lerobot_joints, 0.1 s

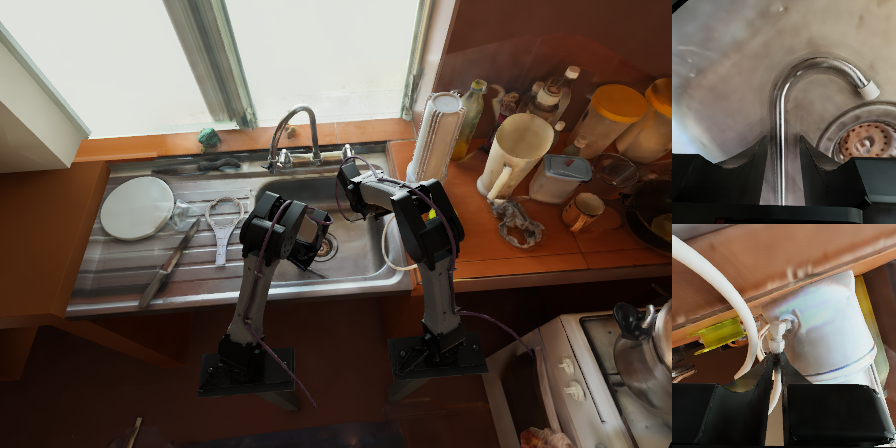R joints 23 119 79 -45 52 -69, 404 -227 256, 36 -71 -61, 92 16 36, 7. L joints -26 137 67 -17 -28 -83, 344 112 17, 25 40 -88, 84 -54 0, 31. Camera -162 12 1085, 52 -2 -86, -8 -100 -2
{"right_j1.pos": 22.9, "right_j2.pos": 118.9, "right_j3.pos": 78.8, "right_j4.pos": -45.0, "right_j5.pos": 52.0, "right_j6.pos": -69.5, "right_grip.pos": 8, "left_j1.pos": -26.4, "left_j2.pos": 136.9, "left_j3.pos": 66.6, "left_j4.pos": -16.7, "left_j5.pos": -27.8, "left_j6.pos": -83.2, "left_grip.pos": 35}

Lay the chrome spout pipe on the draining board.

{"right_j1.pos": 23.0, "right_j2.pos": 119.1, "right_j3.pos": 78.1, "right_j4.pos": -43.7, "right_j5.pos": 51.9, "right_j6.pos": -70.1, "right_grip.pos": 0, "left_j1.pos": -25.5, "left_j2.pos": 137.0, "left_j3.pos": 66.7, "left_j4.pos": -16.9, "left_j5.pos": -27.7, "left_j6.pos": -82.5, "left_grip.pos": 36}
